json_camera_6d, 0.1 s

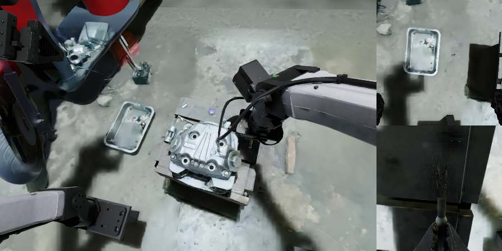R 184 28 540, 12 35 93, 96 21 -20, 7. L -294 -141 368, 20 -2 98, 97 13 -20, 94. Camera 849, -12 -44 -89
{"right": {"position": [0.184, 0.028, 0.540], "rotation": [0.267, -0.912, 0.312, 0.957, 0.212, -0.199], "gripper": 0.007}, "left": {"position": [-0.294, -0.141, 0.368], "rotation": [0.128, -0.991, -0.048, 0.971, 0.135, -0.195], "gripper": 0.094}}

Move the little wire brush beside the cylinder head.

{"right": {"position": [0.189, 0.026, 0.546], "rotation": [0.279, -0.918, 0.282, 0.952, 0.225, -0.207], "gripper": 0.003}, "left": {"position": [-0.294, -0.141, 0.368], "rotation": [0.127, -0.991, -0.048, 0.971, 0.135, -0.196], "gripper": 0.094}}
